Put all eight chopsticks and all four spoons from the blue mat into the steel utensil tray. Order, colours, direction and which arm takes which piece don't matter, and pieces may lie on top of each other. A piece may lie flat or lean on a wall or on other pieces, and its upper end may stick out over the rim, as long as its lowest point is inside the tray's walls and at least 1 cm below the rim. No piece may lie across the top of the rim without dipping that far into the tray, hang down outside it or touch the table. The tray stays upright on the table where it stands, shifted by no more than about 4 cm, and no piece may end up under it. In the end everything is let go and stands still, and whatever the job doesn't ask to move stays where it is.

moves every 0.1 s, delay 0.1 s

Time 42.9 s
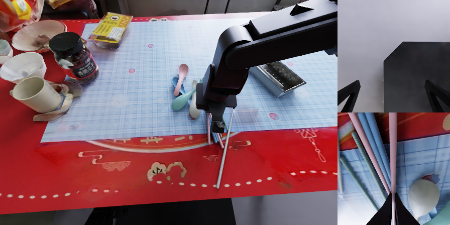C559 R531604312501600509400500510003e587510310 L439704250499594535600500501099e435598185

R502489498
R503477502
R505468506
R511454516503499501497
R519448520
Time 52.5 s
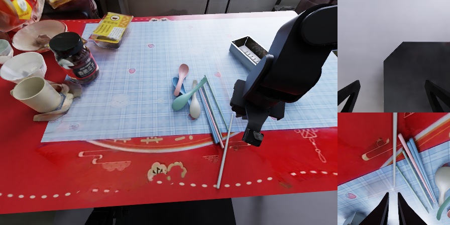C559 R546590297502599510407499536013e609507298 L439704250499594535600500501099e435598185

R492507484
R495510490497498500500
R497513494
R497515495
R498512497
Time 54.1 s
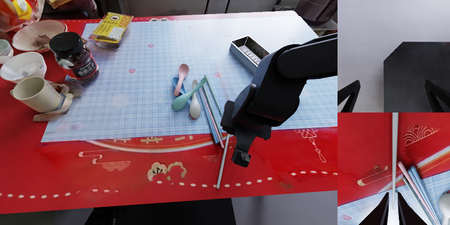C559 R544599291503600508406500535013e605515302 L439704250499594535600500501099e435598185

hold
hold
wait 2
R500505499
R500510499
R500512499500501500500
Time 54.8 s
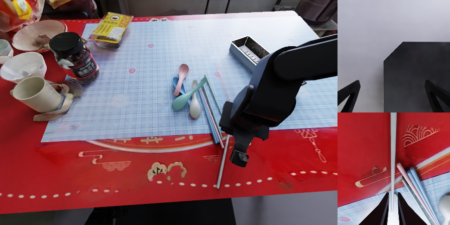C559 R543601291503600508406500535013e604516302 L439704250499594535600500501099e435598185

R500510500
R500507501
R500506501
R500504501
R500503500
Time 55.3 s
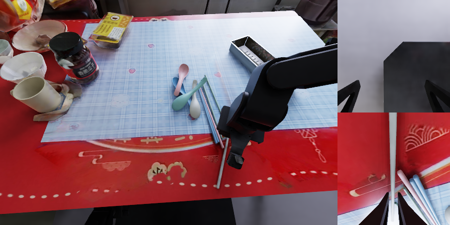C559 R543605291503600508407500536013e604520302 L439704250499594535600500501099e435598185

R500503501
R500503501
R500502500501500500495
R500502500501500500495
R499502500500500500492
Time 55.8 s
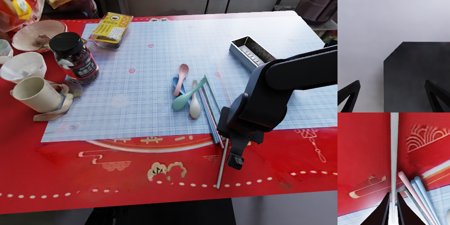C559 R544605291503600508406500535008e604520302 L439704250500594535600500501099e435598185

R499502500500500500493
R498502501
R498502500
R499502500
R499495500
R498489500
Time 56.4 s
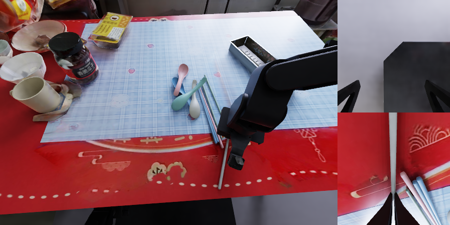C559 R544605291503600508406500535003e604518302 L439704250499594535600500501099e435598185

R500476503
R501465507
R508454517
R514448524
R511464520503502502498
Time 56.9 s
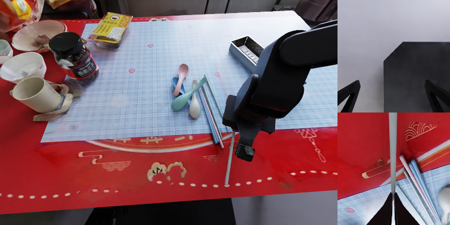C559 R546590294504600505406502533003e606509301 L439704250499594535600500501099e435598185

R504485511504503502498
hold
R502500498
R502499498
R502499498
R502499499
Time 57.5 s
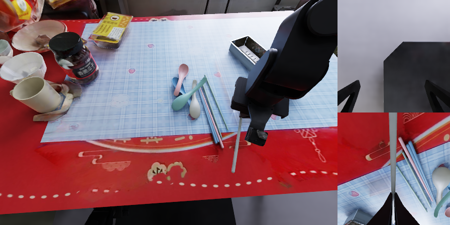C559 R547586298503600509406499535003e609504297 L439704250499594535600500501099e435598185

hold
hold
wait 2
R507500513499494500498
R513500526499489500498
R508500527501496501498
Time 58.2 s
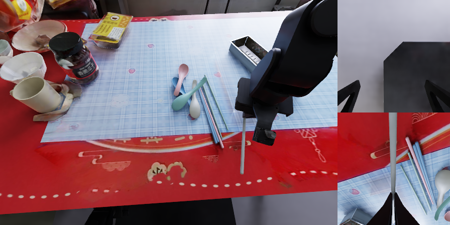C559 R551586301504600508403502525003e611505296 L439704250499594535600500501099e435598185

R506500527501496502498e510516494
R511499533501490501498e505494495
R512497529499490502498
R511497513500493499498
R516497520502493496498
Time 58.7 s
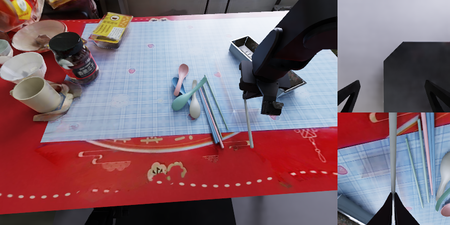C559 R555586316501600509401499513003e615505293 L439704250499594535600500501099e435598185

R515502527500489499498e492469499
R524499538501490497498
R517497528502496497498
R517500527502496497498
R514500532501489499498e503502499
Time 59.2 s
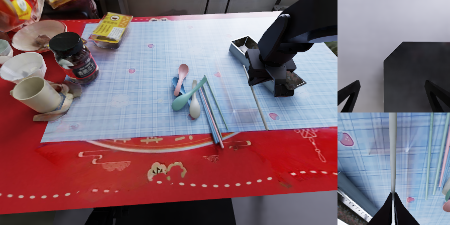C559 R559587325497600507400497493003e613495292 L439704250499594535600500501099e435598185

R522499541502490498498e505506498
R513498528502497500498
R517501526501497499498
R516501531500490499498e504511500
R524500541502491498498e504515501
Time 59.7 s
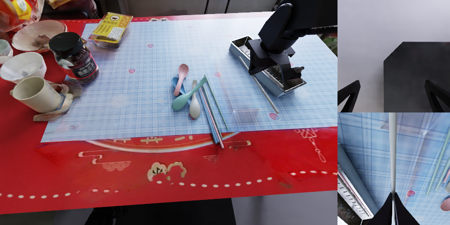C559 R566587339499600507404501474003e614496292 L439704250499594535600500501099e435598185

R515501527
R517498529502497499498
R516498533501490499498
R523499542502491498498e496515507
R515500529502496498498e498516505
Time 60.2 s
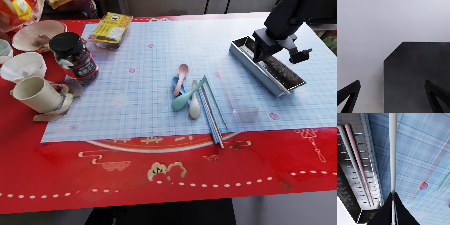C559 R574587353497600506410500457003e614501293 L439704250499594535600500501099e435598185

R511503528
R512501532
R515500538502501499498
R513512530
R511523524
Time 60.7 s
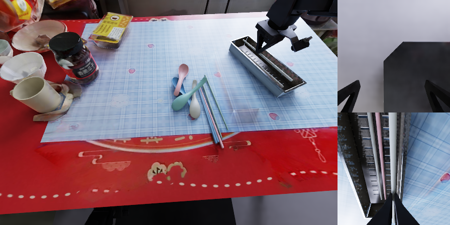C559 R579589365495600507410498457003e610507297 L439704250499594535600500501099e435598185

R506529515
R502528509
R500521505e495517505
R500516504e496515504
R497508504501500500514
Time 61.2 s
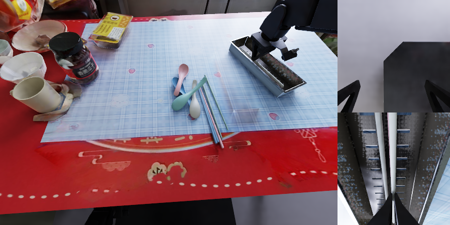C559 R581603368495600507409499459003e607515300 L439704250499594535600500501099e435598185

R497500504501499499510
R496497505501499499507
R496497505
R496497505
R496497505
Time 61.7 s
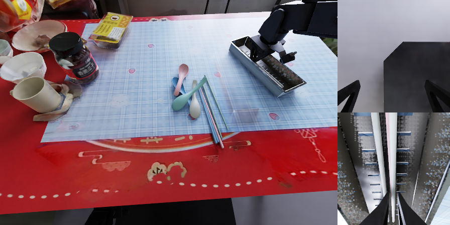C559 R581603368496600507409499458013e607516301 L439704250499594535600500501099e435598185

R497492504
R499486503
R500474502
R500462502
R492455495
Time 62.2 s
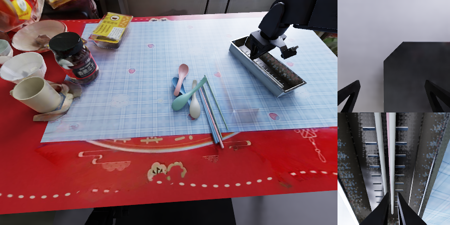C559 R580595369497600507410501457013e607512300 L439704250499594535600500501099e435598185

R488454486
R488472487
R492490493
R499501496
R500503495
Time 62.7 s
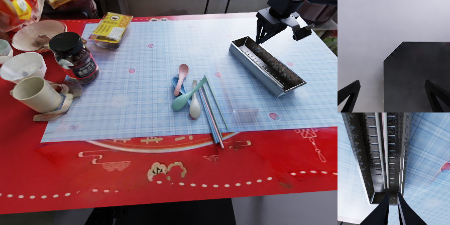C559 R577582367497600509409501458013e610505297 L439704250499594535600500501099e435598185

R501503495
R501503495
R502503496
R501502498
hold
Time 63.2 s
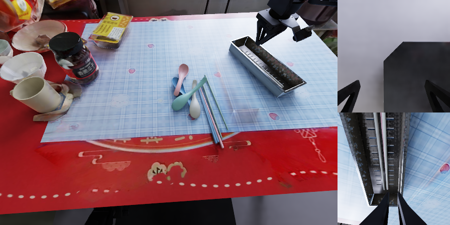C559 R577583366496600508409500458013e611505297 L439704250499594535600500501099e435598185

hold
hold
R490501489500502500521
R480502478500504500521
R470502470500502501512
R468501470500501501500
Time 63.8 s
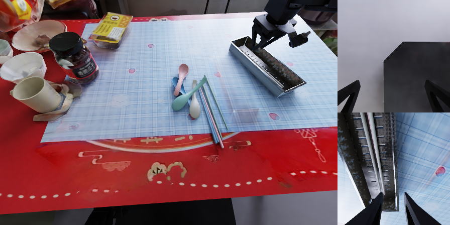C559 R572585359497600508406500465033e612505296 L439704250499594535600500501099e435598185

R470501471500501501500
R472500472501502500500
R472500472500502500500
R470499472500502501500
R469499474501502501500
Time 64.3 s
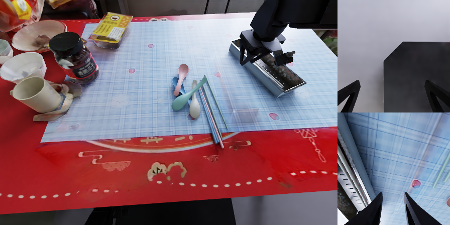C559 R561587346499600508403501474033e612505296 L439704250499594535600500501099e435598185

R466499473501501501500
R465502471500500501500
R465503471500500501500
R467503472500501501500
R466503472500501501500
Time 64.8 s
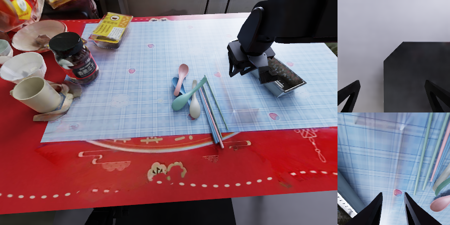C559 R549588332500600508402501483033e609509298 L439704250499594535600500501099e435598185

R467508473
R470510476500498502500
R475511479
R480507485
R485509492
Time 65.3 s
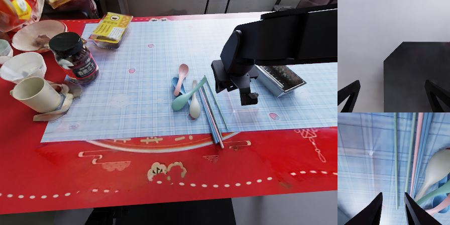C559 R539593321499600508401500485033e604517302 L439704250499594535600500501099e435598185

R491510497
R495510499
R496508502
R496507503
R496507504
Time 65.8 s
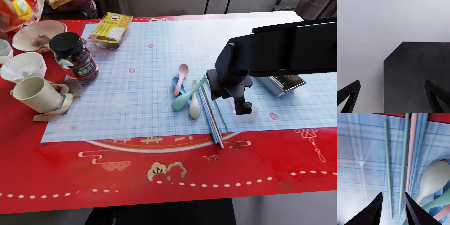C559 R538597319498600507401499483033e603521303 L439704250499594535600500501099e435598185

R496508504
R496508505
R496505505e493499504
R497502505e493496504
R498500504
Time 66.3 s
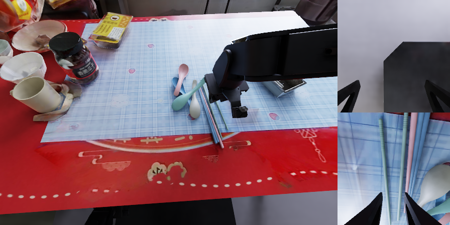C559 R537601318498600506401499483033e602523303 L439704250499594535600500501099e435598185

R498497507
R498497506
R498498506
R498498505
R499500503
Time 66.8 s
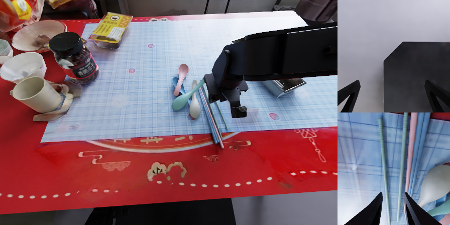C559 R537600319498600508401499483033e601522304 L439704250499594535600500501099e435598185

hold
hold
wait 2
R500504500501501500500
R500508501
R500509499
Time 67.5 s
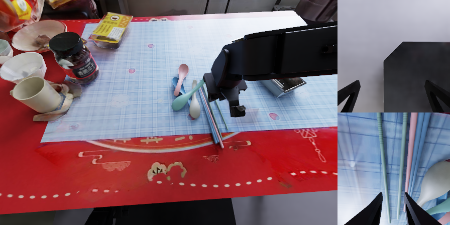C559 R536600321498600510401500484033e601523304 L439704250499594535600500501099e435598185

R500510499
R501509498
R501509498
R500508498
R501507498
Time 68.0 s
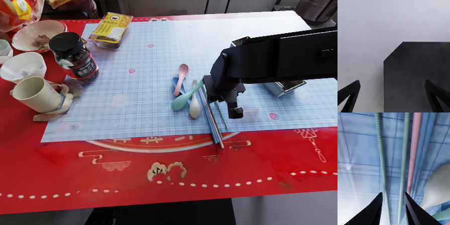C559 R537603321498600509401500484033e600525304 L439704250499594535600500501099e435598185

R500505498
R500505498
R500504498499501499492
R500504498499501499492
R499504497499500500485
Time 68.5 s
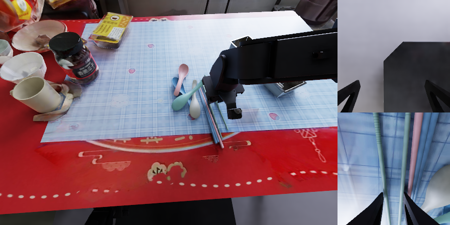C559 R536604321499600510401500484025e600525304 L439704250499594535600500501099e435598185

R501503497499500500485
R502502498500500500488
R502501500500500500492
R501501499500500500493
R501501499500500500494
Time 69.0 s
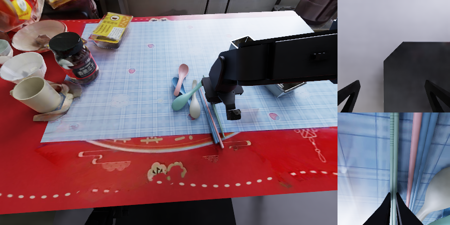C559 R536605321499600509401500484008e600525304 L439704250499594535600500501099e435598185

R501500499500500500495
R501500499500500500495
R505494500
R509488501
R512475503e509472496
R509465505e508464496
R514452515
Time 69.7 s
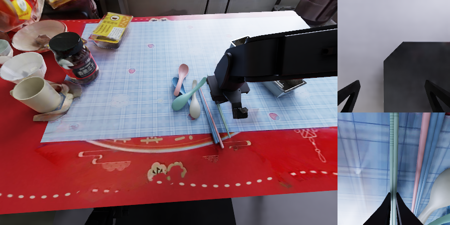C559 R540599321499600508401501485007e603519302 L439704250499594535600500501099e435598185

R520449517
R517465514
R506485507
R499500498
R498500498
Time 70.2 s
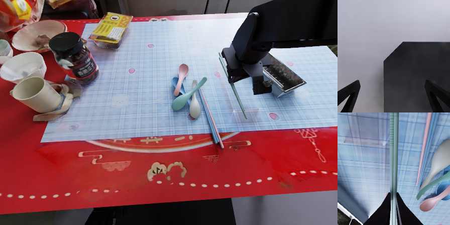C559 R546585326499599510401501485007e608506299 L439704250499594535600500501099e435598185

R498498499
R498498499
R498498499
R498499500
hold
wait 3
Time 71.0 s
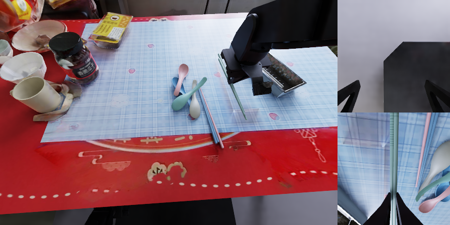C559 R545586326499600510401500485007e608506299 L439704250499594535600500501099e435598185

hold
R512500509500498500493
R523501519500496500493
R530499524502500498493
R535498527502502498493
R533499527502498499493
R540499531502499499493
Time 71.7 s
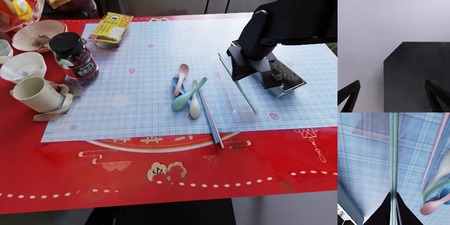C559 R552587332496600507404498472007e611503296 L439704250499594535600500501099e435598185

R532499524502502499493
R532499524502502498493
R532499525502498499493
R542499531502499499493
R534498523502502499493e512507491
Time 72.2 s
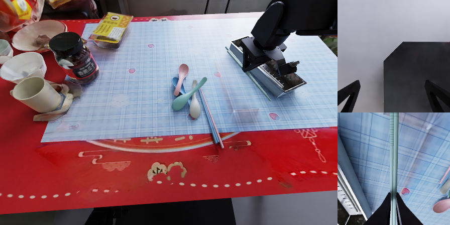C559 R563587342495600506407497464007e615502293 L439704250499594535600500501099e435598185

R533498524502502498493e510508493
R531500525502498500493
R540503529502499499493
R534500521
R535502520501503498493
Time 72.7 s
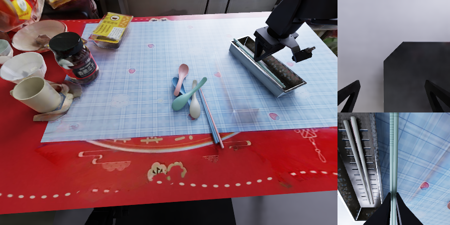C559 R575586352495600508409499459007e617504291 L439704250499594535600500501099e435598185

R535504522500499499493
R540505526
R535515523502504498493e499516504
R526525519501502498493e495521507
R514532509
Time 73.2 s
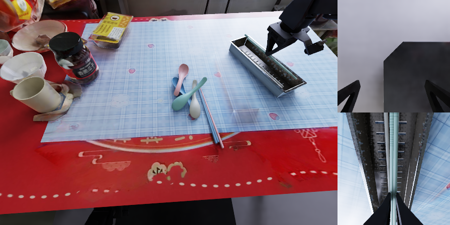C559 R587592360495600507410498456007e617508292 L439704250499594535600500501099e435598185

R510528507
R506520504
R506517503
R506510502501501499514
R506504502501501499510
